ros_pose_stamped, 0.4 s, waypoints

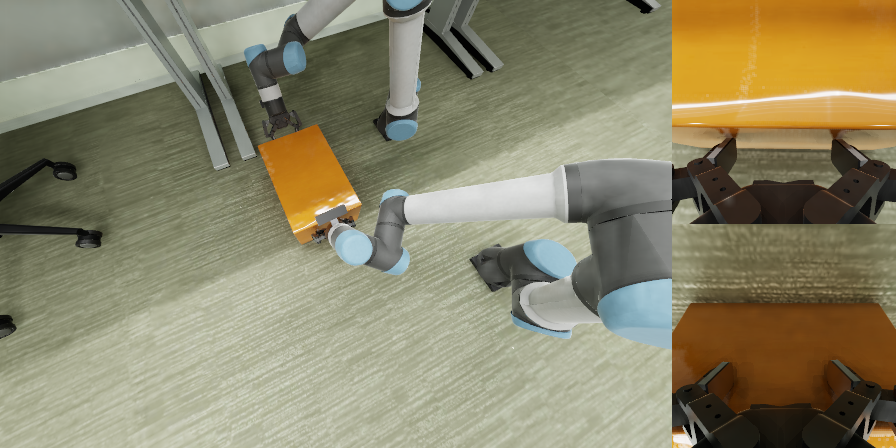R 512 -430 115, 2 53 -85, -100 1 -1, 85. L 514 -13 107, 0 -52 -85, -100 0 0, 85. Camera 596 204 797, -14 -29 -94, -90 44 0
right_pose: {position: {x: 0.5122, y: -0.4295, z: 0.1146}, orientation: {x: -0.677, y: 0.683, z: 0.188, w: 0.198}}
right_gripper: {position: 0.0850}
left_pose: {position: {x: 0.5144, y: -0.0132, z: 0.1070}, orientation: {x: 0.681, y: -0.680, z: 0.190, w: 0.193}}
left_gripper: {position: 0.0850}

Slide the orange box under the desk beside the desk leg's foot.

right_pose: {position: {x: 0.5076, y: -0.4622, z: 0.1106}, orientation: {x: -0.678, y: 0.681, z: 0.193, w: 0.196}}
right_gripper: {position: 0.0849}
left_pose: {position: {x: 0.5088, y: -0.0541, z: 0.1087}, orientation: {x: 0.680, y: -0.679, z: 0.196, w: 0.196}}
left_gripper: {position: 0.0849}
